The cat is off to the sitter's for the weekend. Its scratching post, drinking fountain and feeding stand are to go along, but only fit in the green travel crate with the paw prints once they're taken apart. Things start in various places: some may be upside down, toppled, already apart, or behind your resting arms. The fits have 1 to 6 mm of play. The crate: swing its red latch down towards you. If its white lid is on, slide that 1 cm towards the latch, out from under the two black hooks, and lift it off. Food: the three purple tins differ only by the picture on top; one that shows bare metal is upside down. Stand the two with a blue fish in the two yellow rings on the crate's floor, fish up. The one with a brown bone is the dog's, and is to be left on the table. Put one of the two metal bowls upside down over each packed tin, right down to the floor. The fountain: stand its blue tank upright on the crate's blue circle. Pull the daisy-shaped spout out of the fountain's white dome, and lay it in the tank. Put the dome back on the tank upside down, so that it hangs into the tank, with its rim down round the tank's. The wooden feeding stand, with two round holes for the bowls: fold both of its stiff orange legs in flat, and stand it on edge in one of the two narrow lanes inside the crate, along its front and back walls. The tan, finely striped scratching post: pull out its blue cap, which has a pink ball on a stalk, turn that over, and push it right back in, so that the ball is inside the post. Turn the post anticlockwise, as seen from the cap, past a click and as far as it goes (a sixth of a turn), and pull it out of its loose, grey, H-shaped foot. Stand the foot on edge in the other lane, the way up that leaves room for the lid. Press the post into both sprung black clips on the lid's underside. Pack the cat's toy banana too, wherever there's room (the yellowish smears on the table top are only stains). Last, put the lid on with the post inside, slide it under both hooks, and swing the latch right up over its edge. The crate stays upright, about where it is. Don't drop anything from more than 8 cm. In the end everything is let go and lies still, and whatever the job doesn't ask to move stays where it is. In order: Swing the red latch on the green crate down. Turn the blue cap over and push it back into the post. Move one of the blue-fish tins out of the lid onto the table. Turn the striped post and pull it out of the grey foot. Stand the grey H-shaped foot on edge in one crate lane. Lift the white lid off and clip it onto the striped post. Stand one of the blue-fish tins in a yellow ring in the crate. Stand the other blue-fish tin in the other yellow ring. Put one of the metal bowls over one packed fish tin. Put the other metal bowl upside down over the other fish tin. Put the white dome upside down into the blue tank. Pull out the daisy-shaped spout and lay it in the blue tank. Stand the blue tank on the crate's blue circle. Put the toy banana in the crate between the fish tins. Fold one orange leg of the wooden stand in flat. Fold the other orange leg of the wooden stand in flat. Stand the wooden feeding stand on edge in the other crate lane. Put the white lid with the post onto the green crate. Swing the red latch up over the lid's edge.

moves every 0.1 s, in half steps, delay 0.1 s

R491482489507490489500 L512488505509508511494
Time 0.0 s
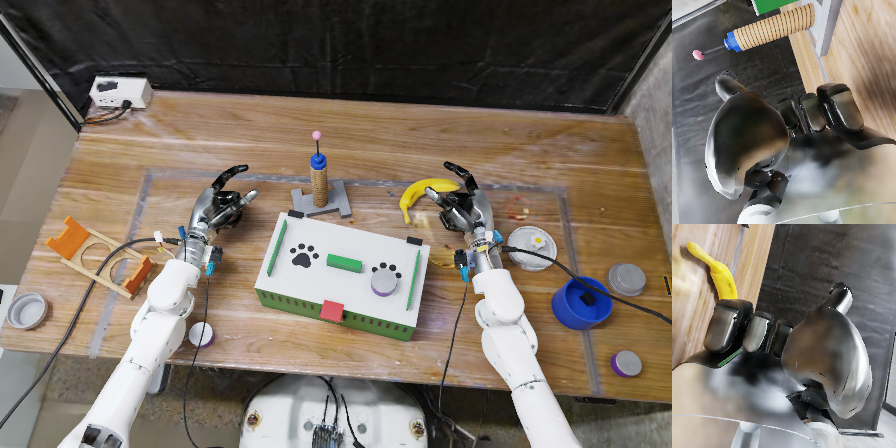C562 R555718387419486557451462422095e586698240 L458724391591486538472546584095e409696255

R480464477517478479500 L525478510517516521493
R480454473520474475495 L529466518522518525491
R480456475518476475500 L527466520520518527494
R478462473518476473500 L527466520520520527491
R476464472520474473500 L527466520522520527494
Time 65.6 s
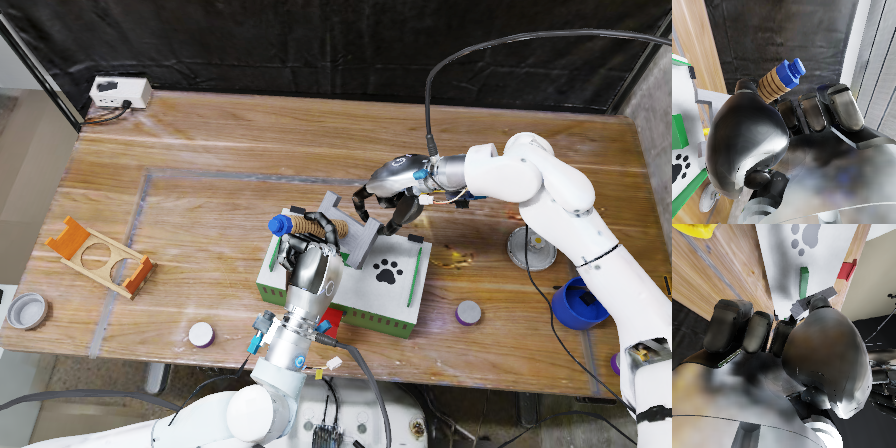C562 R519694351478594473560491421024e606656272 L487678341458526587559435548033e395689249

L500500500500500500490
hold
hold
hold
L496498498500500502490
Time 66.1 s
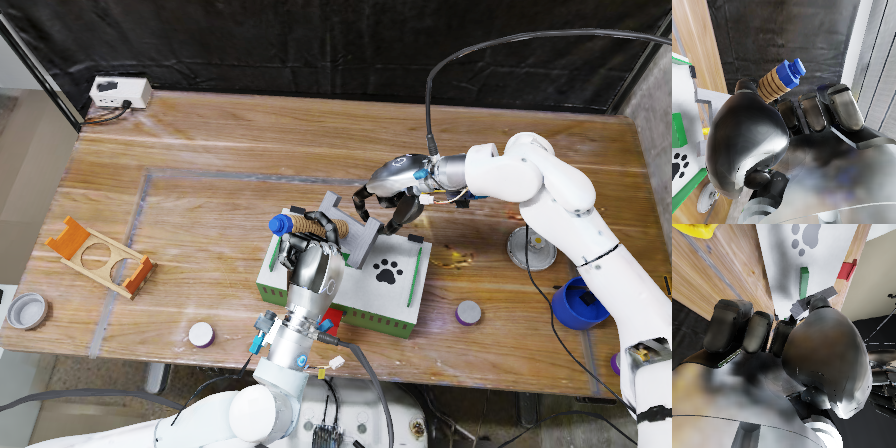C562 R519694351478594474560492421024e606656272 L487677341459526587559435548033e395689249

L492494497502502502490
L490490495502504504490
L488490495
L488490497502502502490
L490490497502504504490
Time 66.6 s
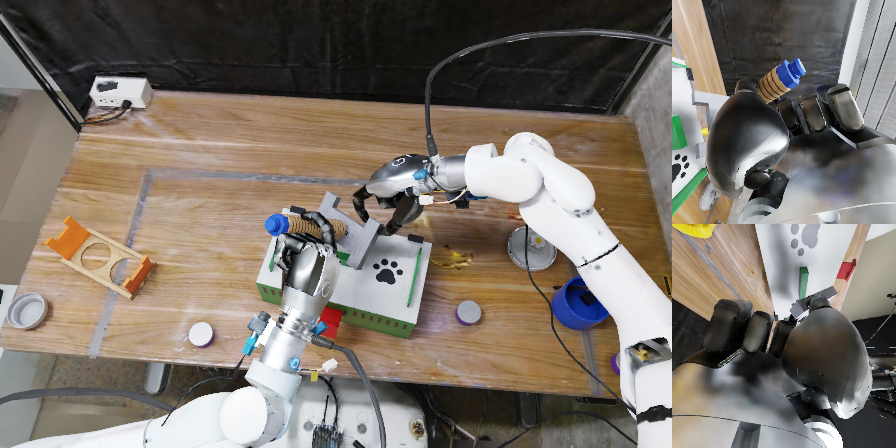C562 R519694350478594473560492421024e606656272 L485675340460524589561435545033e392687249

L492494497
L494500498
L496506500
L498506500
L498506500
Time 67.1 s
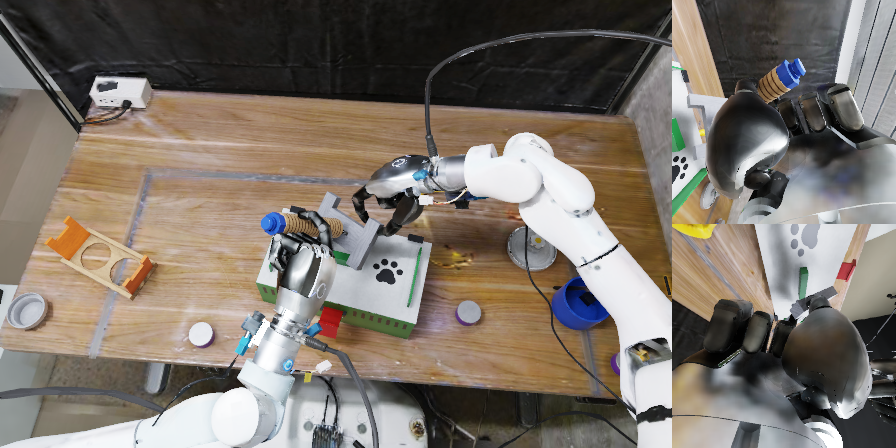C562 R519694350478594473560491421024e606656271 L484673340461522589562435543033e390684249

L498506500
L498504500
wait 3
R530500494500508502490 L484484499498498498490
R557502486500514504490 L468466498498498496490
R581506482498518506490 L462450499500500496490
R555506488498512502490 L476464498
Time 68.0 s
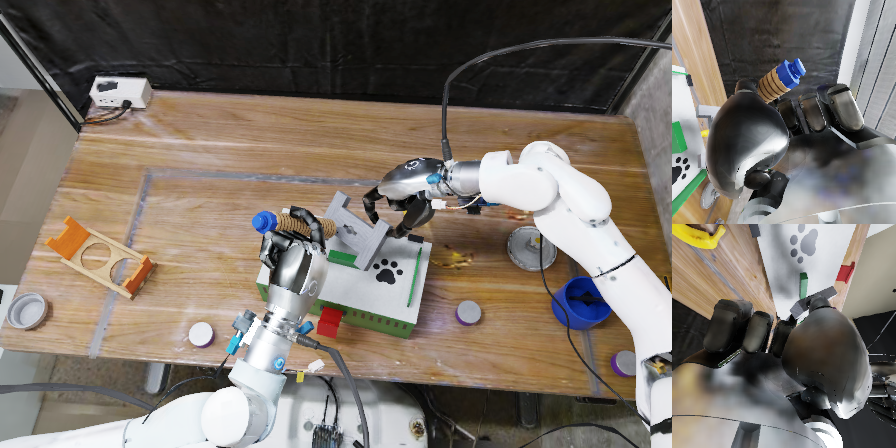C562 R527694348473593475555494417024e611655265 L479670340461526588561436546033e387681250

R553508488500512502490 L478480526495496492490
R559504484500514506490 L474494554487494485490
R581508480500520506490 L467486572489494483490
R557508486498512502490 L477480548497496490490
R555508482498510500490 L477484548495494490490
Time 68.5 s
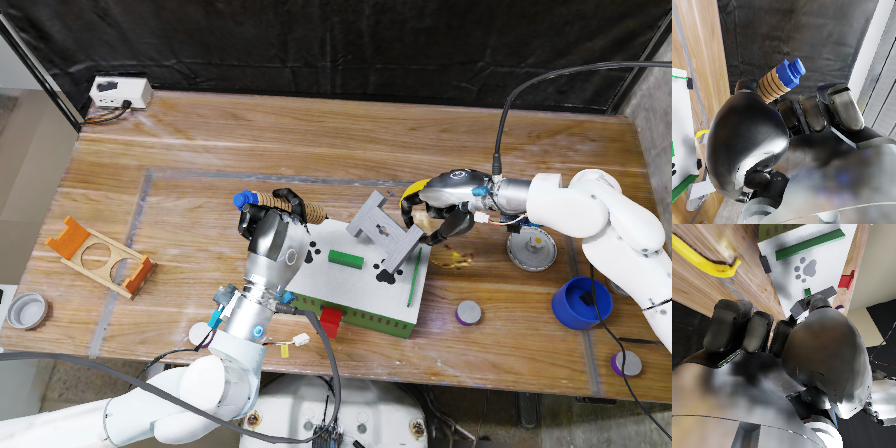C562 R541695346468592479545495411024e619651252 L473669349461537584554435553033e384676254

R561504484500514504490 L476494558487496485490
R581506482500520504490e523472432 L467486572489494483490
R555510484498512502490e513490455 L475478548497494490490
R551512482498512502490 L475484548495494490490
R561510482498514506490 L476494558489496485490
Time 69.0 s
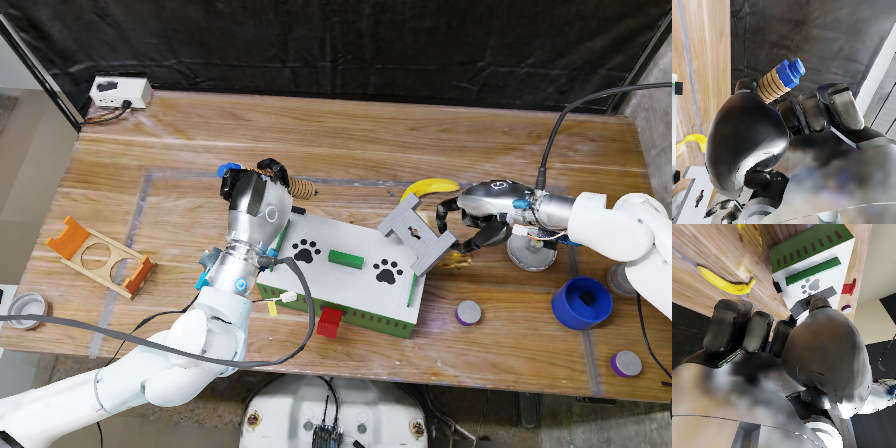C562 R553695342461590483536498407024e623645241 L468670361463551578545436563033e384672259

R581508480498518504490 L467488572489494483490
R555510486498512500490 L477482548495494490490e509500515
R553514482498512502490 L477482550495494490490e511502517
R561512478498514506490e499518450 L478492560487496485490
R579516477496520506490 L465490573487494483490
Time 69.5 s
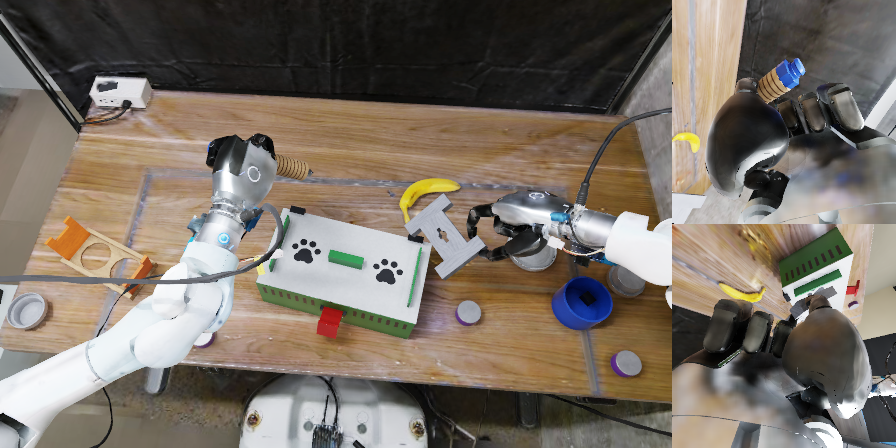C562 R568694340457590490525501403024e624642231 L462671375467564569535440572033e385671263

R552522474494514506490 L477480550495494490490
R556522474494514506490e495562452 L479488546495494490490
R566516475498516506490e490584449 L482500553489496485490
R573504485503520510490 L470500566485494483490
R546496493503514508490 L479490546493496490490
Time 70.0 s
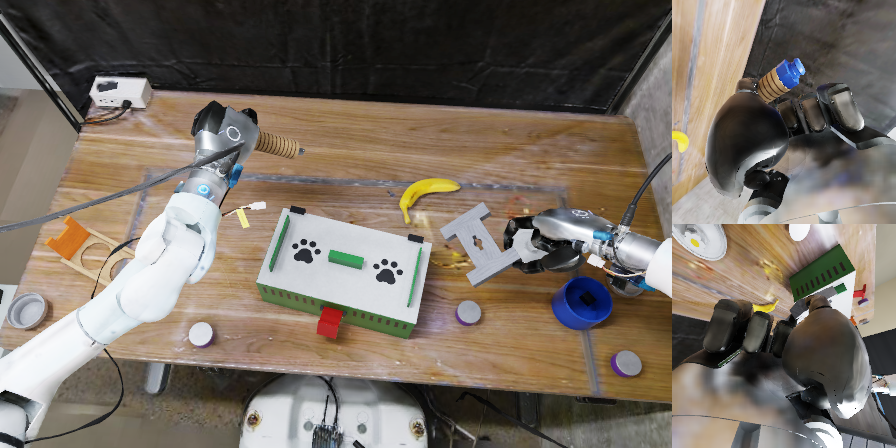C562 R583697335451587494512500401024e623652222 L456672388473575560524445580033e387670269

R518500497500506502490e491534489 L481502541493494488490
Re492532499 L483530545485494481490
R496492504 L483530541485494483490
R496492504 L486534533487494485490
L492548527487494483490
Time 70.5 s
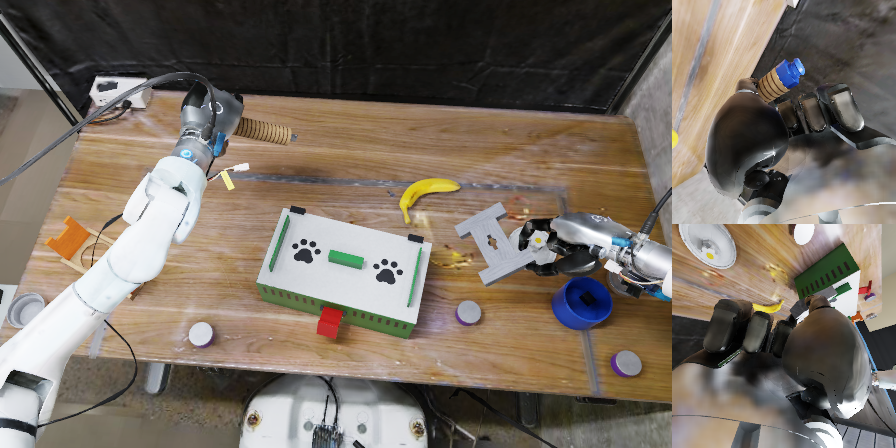C562 R586697335451587495509500400024e621658219 L452678397480584550514452587033e391670273

Re494520502 L492558523485494483490
Re492524503 L495562516485494483490
R498496502 L495568514485494483490
L495574512485494483490
L497548508489496489490
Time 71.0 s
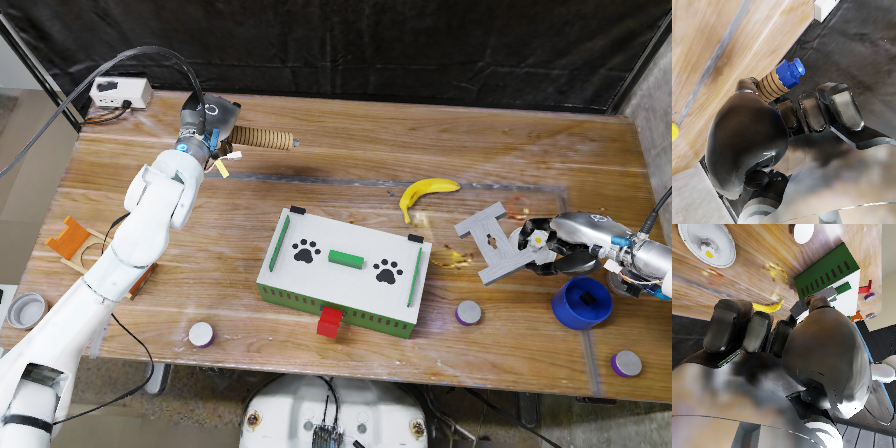C562 R585697335451587495509500400024e621660219 L450695401491592537504463593033e395674274

L497546508489496489490
L499556510487496485490
L495572512485494483490
Re494514502 L499548508489496489490
Re494514502 L499548508489496489490
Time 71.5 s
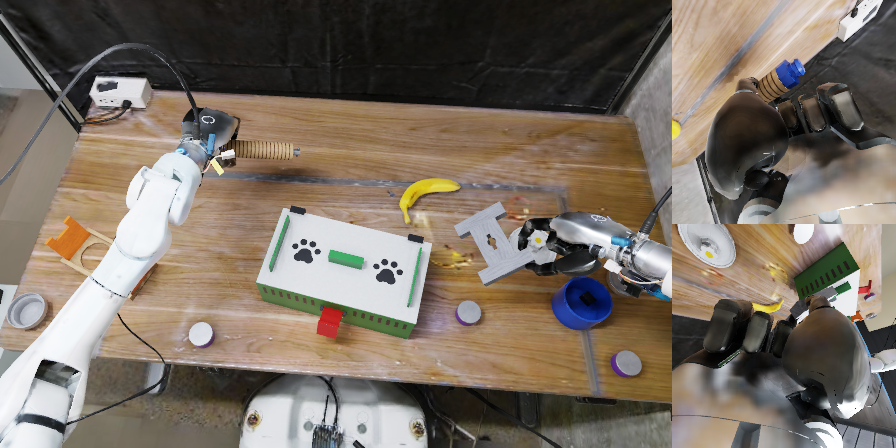C562 R586697334451587495509499400024e621661219 L449709403500596526496474596033e398676274

L501558510487496485490
L495572512485494483490
L497542510491496491490
L497540510491496491490
L501552514487496485490
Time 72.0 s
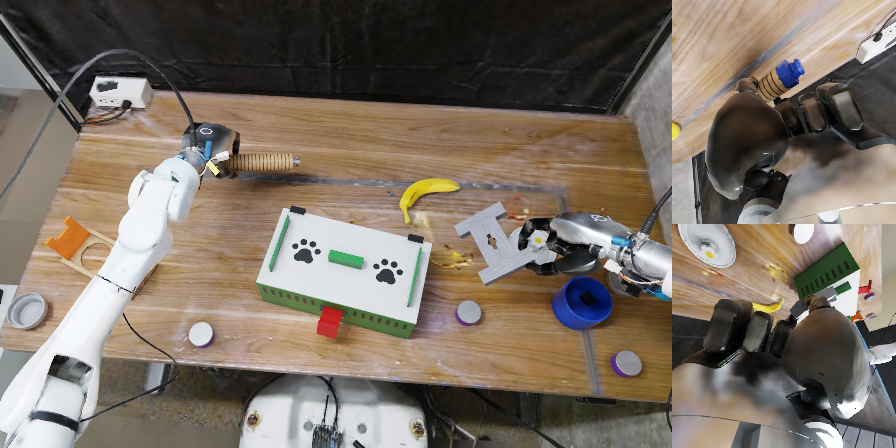C562 R586697335451587495509500400024e620662219 L448722404510598517491484598033e402678276

L497572514483494483490
L499542510489496491490
L501542510491498491490
L505552512491498487490
L499562510489496487490
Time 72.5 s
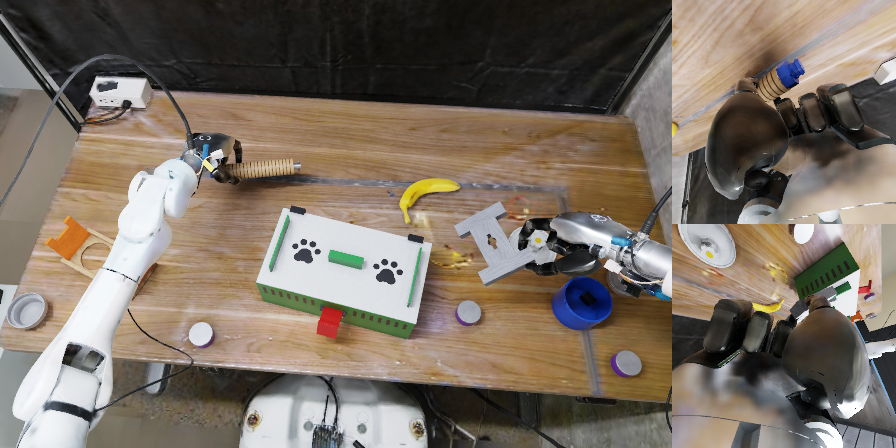C562 R586697335451587495509500400024e620662219 L447736407520598507486496599033e407679280

L502546506491498493490
L504532506
L506528506498500498490
L506528502
L506524502
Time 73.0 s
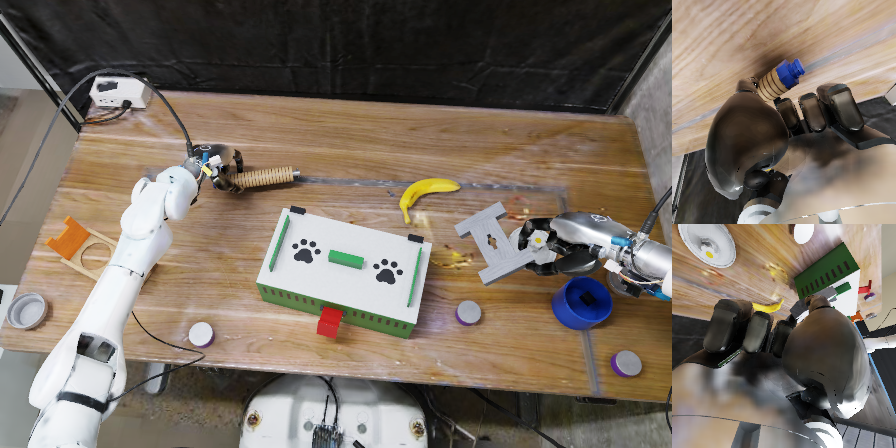C562 R586697335451587495509500400024e620662219 L446746407524597502484502599033e411678283

L508516501
L508514501
L508512501
L506514502
L506514502500500498490
